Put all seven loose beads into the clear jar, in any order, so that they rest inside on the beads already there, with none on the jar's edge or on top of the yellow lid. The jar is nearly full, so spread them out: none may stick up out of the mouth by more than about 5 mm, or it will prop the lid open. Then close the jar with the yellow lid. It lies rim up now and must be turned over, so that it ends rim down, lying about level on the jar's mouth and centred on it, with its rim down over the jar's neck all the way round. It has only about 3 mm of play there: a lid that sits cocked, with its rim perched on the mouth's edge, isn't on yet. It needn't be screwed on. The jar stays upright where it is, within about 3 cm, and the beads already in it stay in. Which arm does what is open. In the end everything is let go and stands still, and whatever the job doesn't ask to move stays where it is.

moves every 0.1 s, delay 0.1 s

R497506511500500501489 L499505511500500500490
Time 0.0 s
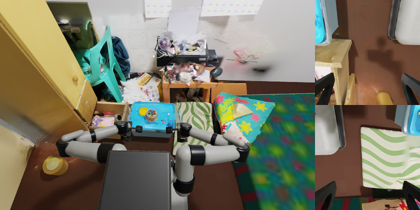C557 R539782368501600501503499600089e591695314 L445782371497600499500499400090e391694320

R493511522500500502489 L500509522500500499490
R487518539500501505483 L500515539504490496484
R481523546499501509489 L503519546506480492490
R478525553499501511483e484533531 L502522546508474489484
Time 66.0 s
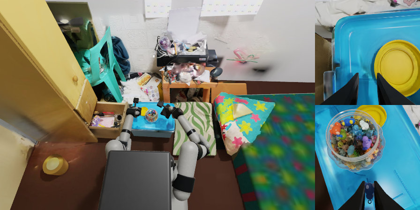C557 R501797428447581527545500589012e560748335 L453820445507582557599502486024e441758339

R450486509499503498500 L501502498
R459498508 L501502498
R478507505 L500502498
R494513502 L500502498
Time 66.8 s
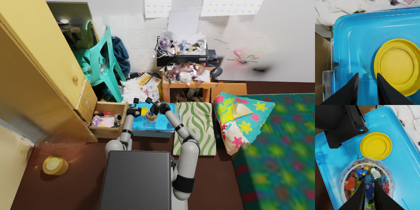C557 R484797431449582527547501588012e548748342 L453820445507582557599502486024e442759339

hold
hold
hold
hold
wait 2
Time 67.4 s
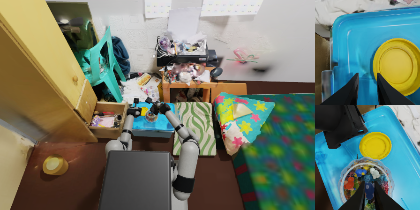C557 R485797431449582527547500588012e548748342 L453820445507582557599502486024e442759339

hold
R498505501 L503508504
R496510503 L507516508
R496511502 L507517509
R497511501 L504511510
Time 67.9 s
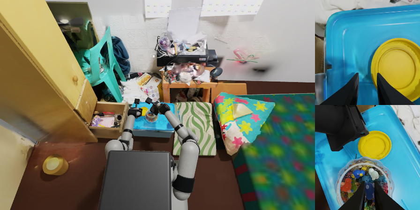C557 R484800432450582527547500588012e547748343 L455827445507583555599501486024e444756342

R499510500 L500502512
R499508499 L501500509
R499503500500500500514 L501501506500500500487
R499500501500500500509 L501502504500500500487
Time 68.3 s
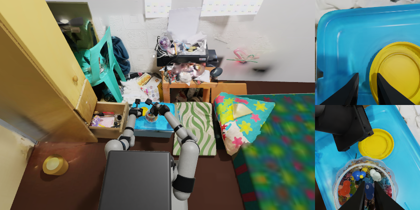C557 R484803432450582527547500588014e546749342 L456828448507582556599501486021e447753345

R502489496502500501505 L500500502500500501483
R504478490504499501500 L499500501500501501490
R512469482515494503500 L496498503
R518470474524489505500 L493495505
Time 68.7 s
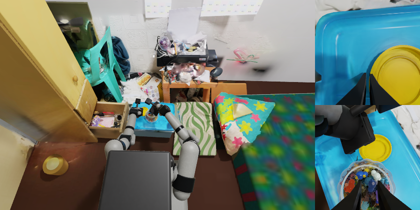C557 R484792430446577535543490589021e554751336 L456829449508583556599501486004e447751346

R524481466526487506509 L487483504501500499500
R527488466526487506509 L483472502501501497496
R526486468528487506524 L485461497502504486496
R522484467529486506519 L492457491501507475496
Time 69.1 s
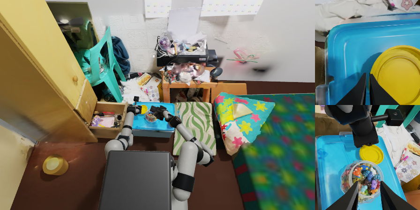C557 R491782417431552550528455585038e571754318 L454816451519580557598490483004e441753344

R520485466528487506528 L502461486501509471496
R519484465526488505520 L507467484501509470496
R506483468519491504529 L515475482501510469496
R495481473513494503520 L517475483502510469496
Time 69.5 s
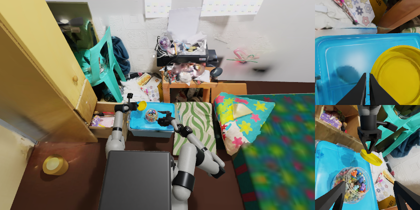C557 R497775404419528552518428567074e581752305 L458801445560561552580448470004e431756338

R488488489506497502516e503495501 L519478482502509469496
R487497503502499500507e496500509 L521480481501509469496
R493502507 L524484478501510468496
R498498505 L524486477501509468496
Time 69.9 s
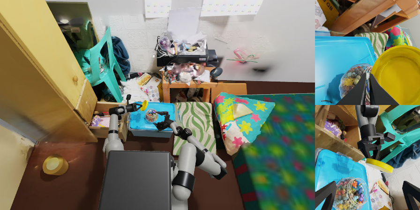C557 R493771402417523551518424563089e582751304 L469790438588524541542419458004e428758335

L524493474501508470496
L526495474501508471496
L527497474501508474496
L528498475501507478496
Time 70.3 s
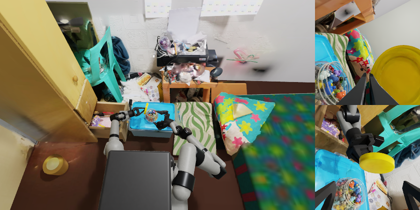C557 R493771402417523551518424563089e582751305 L478787426594486530501410455004e430761332

L522500479500504487496
L518503483499501494496
L510502491
L505501497
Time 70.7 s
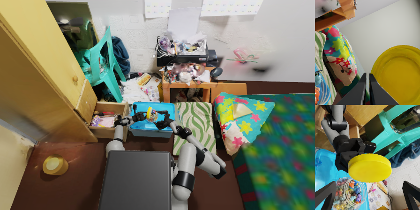C557 R493771402417523551517424563089e582751305 L484788420593474527488411456004e433765328

hold
hold
hold
hold
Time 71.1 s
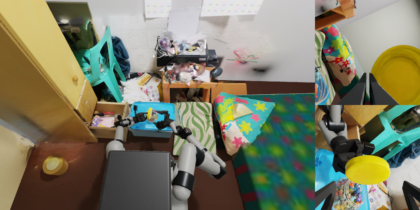C557 R493771402417523551517424563089e582751305 L485788419593474527488411457004e433766327

hold
hold
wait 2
R489500501
R478499503499499499500
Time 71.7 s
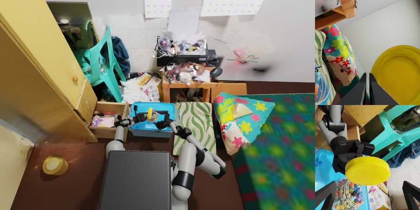C557 R492772402418524551517424563089e581752305 L485788419593474527488410457004e433766327

R474501508499498499500
R479503516500498499500
R486506516
R490505512
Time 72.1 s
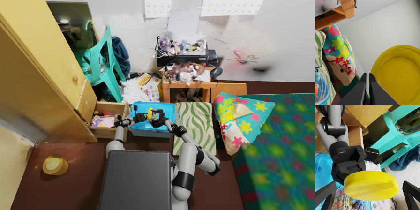C557 R484774406417526549515426565089e575755310 L485788419593474527488410457004e433766327

R494504508
R494502505
R496499502
R498498500
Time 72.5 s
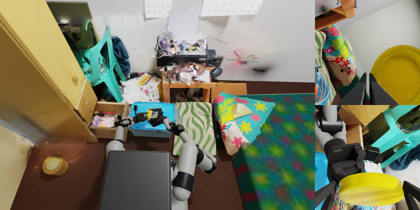C557 R481776410417527549515426566089e572757313 L485788419593474527488410457004e433766327

R499498500501499500489
R499498500501499500489
R500498500501500500491
R500498500501500500492
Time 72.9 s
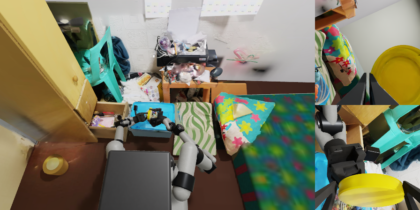C557 R481776410417527549515426566088e571757313 L485788419593474527488411457004e433766327

R499498499501500500492
R500498499
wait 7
L500500500500500500518
L500500500500500500518
L500501500500500500514
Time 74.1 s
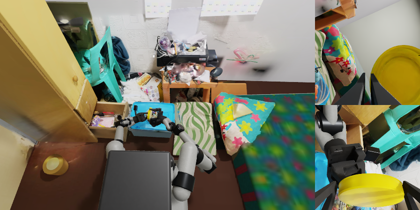C557 R481776410417527549514425565088e571757313 L485788419593474527488411457013e433766327

R501501501
hold
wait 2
L490501500
L480501500
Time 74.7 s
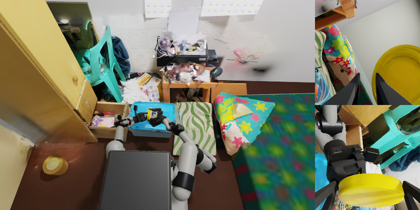C557 R481776410417527549514425565088e572757313 L485788419593474527488411457021e432765328

R503501505499500497490 L461496502
R507503510498500494490 L446495504
R505505515496500483490 L440490506
R502507518493501473490 L443486506
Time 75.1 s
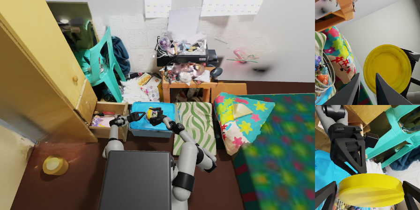C557 R483778413421537548507427568088e571754317 L468786420593474527487411457021e425760330

R498505517493500468490 L452487505
R496500517494499468490 L459489504e479473513
R496502516494499467490 L471492503e484476512
R498504517493500466490 L476493503
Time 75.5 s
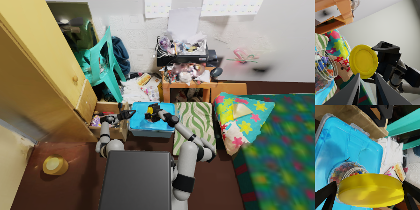C557 R483782419448575540474441577088e568745331 L452783422593474527488410457021e418752335

R497504515493501467490 L487495502
R495502515494501467490 L496498501
R494505512493500468490
R494506510493500468490
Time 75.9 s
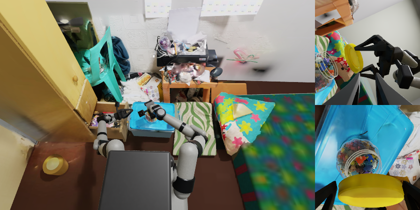C557 R483787423491595529453470583088e554733347 L449781423593474527488411457021e416748337

R495507508494500472490e447467524
R493507506495500476490e448471517 Le497493503
R495507504496500482490 Le496492503
R495509502497499487490 L496499501
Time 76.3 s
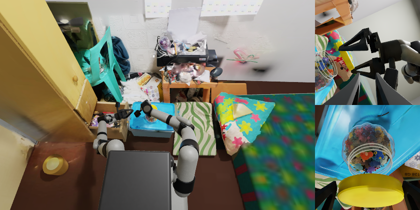C557 R483792427525595520449495586088e536723355 L450781422593473526486411457021e416747337

R495511499498499493490 L495499502
R499512498e488495500 L498500501
R500509498e494493501
R501507499
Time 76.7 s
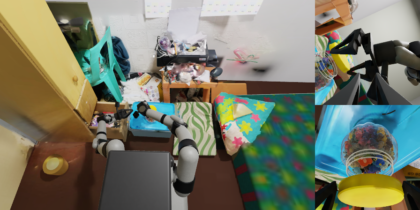C557 R482796426531593519447501585088e528722356 L449781422593473526487411456021e415746337

R499499503 L498501501
R498498502 L498500501
R499499501
hold
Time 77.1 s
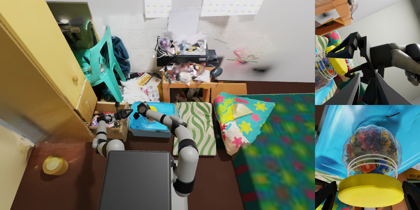C557 R482797426532593519447501585088e528721356 L449781422593474527487411457021e415746337

hold
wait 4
R499501501
R498504502
R497505502
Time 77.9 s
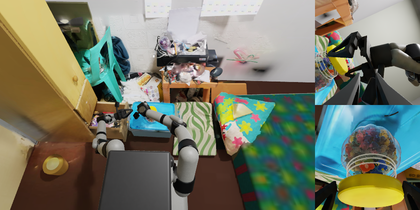C557 R482797426532593519447500585088e527721356 L449781422593474527487411457021e415746337

R497505501
R497506500
R499507500e495496500
R499504500e497495500
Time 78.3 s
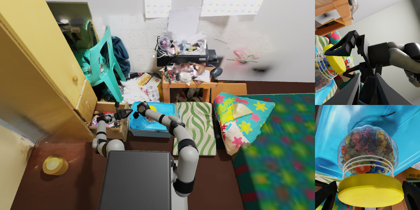C557 R482799428531593519448500586088e525721356 L449781422593474527487411457021e415746337

R500502498
hold
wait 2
R499502500
R499504500
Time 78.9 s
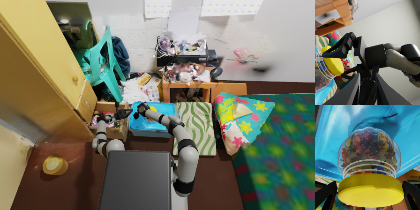C557 R482800427531593518448500586088e524721355 L449781422593474527487411457021e415746337

R498505499
R499506500
R500507500
R499507499
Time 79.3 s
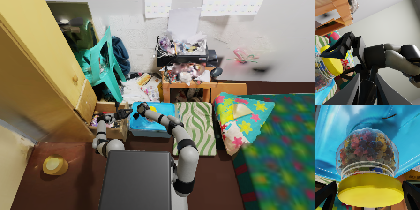C557 R482802427532593519448500585088e523721355 L449781422593474527487411457021e415746337

R499506500
R499506500
R499504500
R499502500
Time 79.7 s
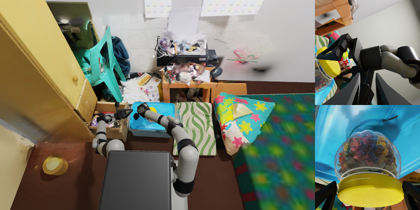C557 R482803427532593519448500585088e522722355 L449781422593474527487411457021e415746337

hold
hold
hold
hold
hold
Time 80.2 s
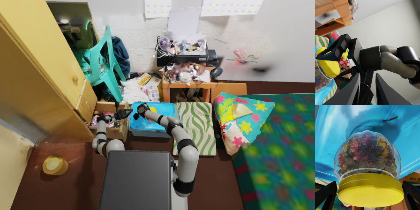C557 R481804428531593519448500585088e522722355 L449781422593474527487411457021e415746337

R500500499500500500514
R500500500
hold
hold
hold
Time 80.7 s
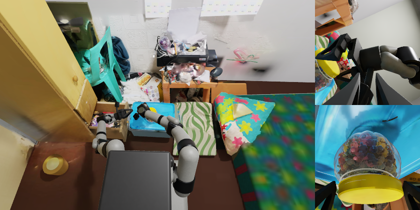C557 R481804428531593519448500585089e522722355 L449781422593474527487411457021e415746337

hold
R493494494
R486489488
R486479483
R490471482
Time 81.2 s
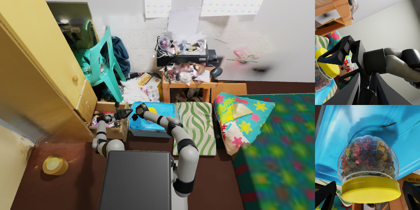C557 R478801425531593520447500585089e523722355 L449781422593474527487411457021e415746337

R496472488
R502482491e505480503
R504493494e502485502
R504497499
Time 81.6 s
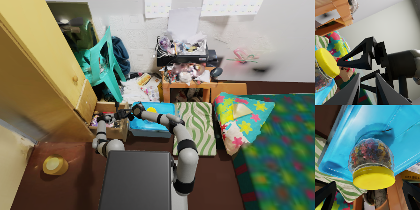C557 R473792419530593519446500584089e525717356 L449781422593474527487411457021e415746337

R502498501
R503499501
R503499501
R502499501
R502500500
R502499500
hold
R502500500
R502500500
R502500500
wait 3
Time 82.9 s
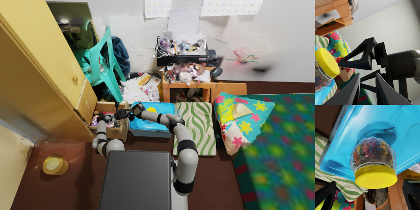C557 R474792419531593519447501585089e525716356 L449781422593474527487411457021e415746337

hold
hold
hold
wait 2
R502500502500500500460
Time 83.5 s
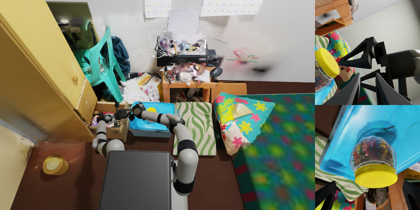C557 R475792419531593519447501585089e525715356 L449781422593474527487411457021e415746337

R503500503500500501460
R504501503500499500460
R504501504500500500460
R502500503500499500462e497492500
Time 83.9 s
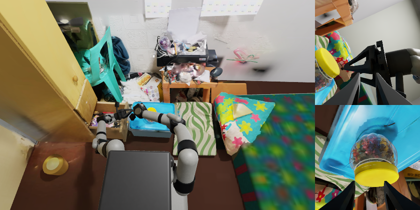C557 R476792420531593519448500585030e526715356 L449781422593474527487411457021e415746337

R502501503500499501478e497491500
R504501503
R503503502
R503504502
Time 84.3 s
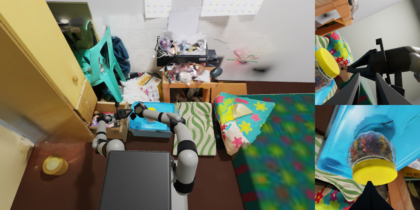C557 R477792422530593520448499585000e526713356 L449781422593474527487411457021e415746337

R504504502
R503503501
R503504501
R503505502e496496500
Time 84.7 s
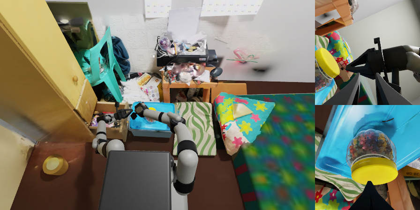C557 R478792423530593520447499585000e526713356 L449781422593474527487411457021e415746337

R504505503e495496500
R504503502
R500501501
R500503501
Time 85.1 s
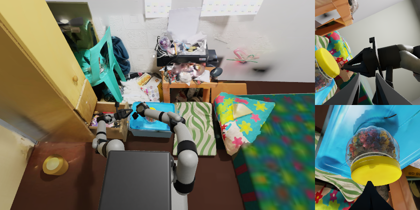C557 R481794424531593520448499585000e525712356 L449781422593474527487411457021e415746337

R500505501
R502506501
R500505501
R499505500
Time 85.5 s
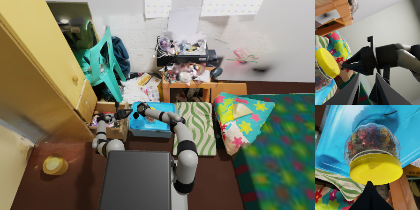C557 R482795425531593520448499585000e525712356 L449781422593474527487411457021e415746337

R499505500
R498505500
R498505501
R498505500
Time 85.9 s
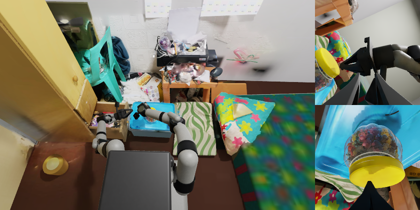C557 R483797425531593520448499585000e525713356 L449781422593474527487411457021e415746337

R497504499
R496505498
R497505499
R498505499
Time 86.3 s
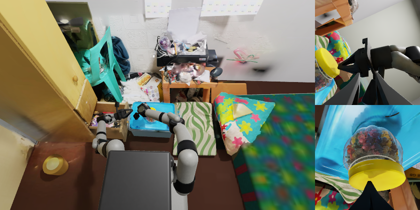C557 R482798425531593520448499585000e525714356 L449781422593474527487411457021e415746337

R498504499
R497504498
R497505498
R498505498
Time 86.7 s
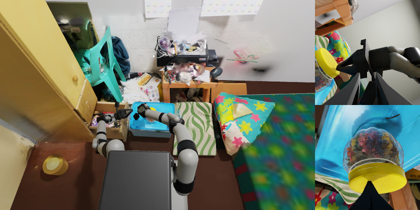C557 R482799425531593520448499585000e524715356 L449781422593474527487411457021e415746337

R498505499
R498505499
R498505498
R499505497
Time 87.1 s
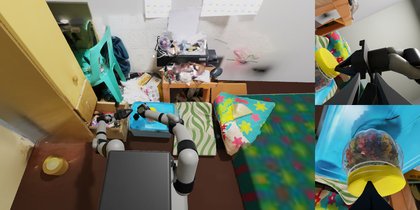C557 R482800425531593520448499585000e524715356 L449781422593474527487411457021e415746337

R499505498
R499505497
R499504497
R499504497
R499504497
R499504497
R499504497
R499504498
R499498498
R500492498
R498486499499500499540
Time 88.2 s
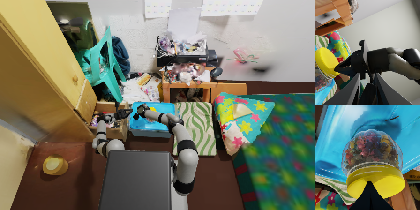C557 R481800425530593520447499585000e524715356 L449781422593474527487411457021e415746337

R497483499499500499540
R492483500500500500540
R488485499500501500540
R489488499499501499540
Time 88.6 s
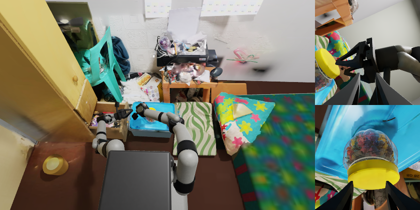C557 R480796424531593520447499585051e524713356 L449781422593474527487411457021e415746337

R485487499499500500532
R492491500500500500515
R498495500500501500505
R500498500
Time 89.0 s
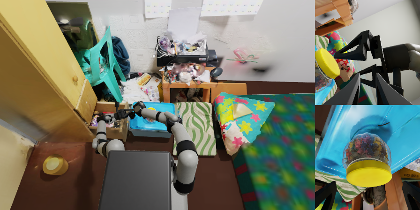C557 R475793424530593520446499584089e521712356 L449781422593474527487411457021e415746337

R501498500
R501498500
R501497500
R500497500
R501498500
R501498500
R501498500
R501498500
R501498500
R500498501
R500498501
hold
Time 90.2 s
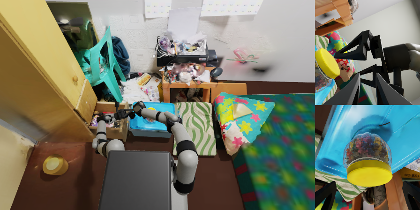C557 R475792424531593519447500585089e520712356 L449781422593474527487411457021e415746337

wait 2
R497512499497500501500
R493525498495501502500
R500530501494501502500
R505528504494499503500
R508515507498500502500
